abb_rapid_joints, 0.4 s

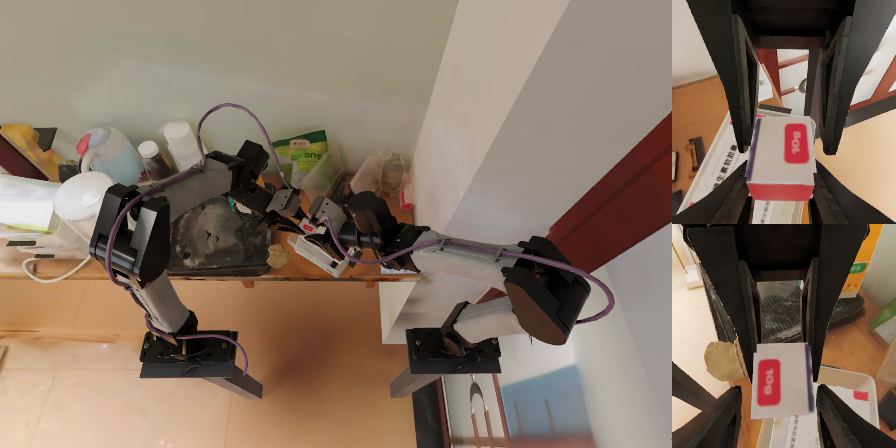R joints 50 76 38 8 -13 -11, 225 15 181, 37 79 -49, 91 -40 4, 41. L joints -24 101 69 -52 61 85, 239 42 178, -30 -82 -49, -93 37 -5, 27. Camera -184 -23 922, 50 -1 -87, -1 -100 1
T_ROB_R: MoveAbsJ [49.9,76.5,37.8,8.4,-12.9,-10.6], vmax, fine, tool0;
T_ROB_R: g_MoveTo 41.1;
T_ROB_L: MoveAbsJ [-24.0,100.6,69.3,-51.9,60.5,85.2], vmax, fine, tool0;
T_ROB_L: g_MoveTo 27.0;

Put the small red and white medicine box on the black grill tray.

T_ROB_R: MoveAbsJ [45.8,62.2,38.4,-7.0,-16.1,-7.4], vmax, fine, tool0;
T_ROB_R: g_MoveTo 41.6;
T_ROB_L: MoveAbsJ [-14.1,99.2,70.6,-65.1,62.0,96.8], vmax, fine, tool0;
T_ROB_L: g_MoveTo 0.0;
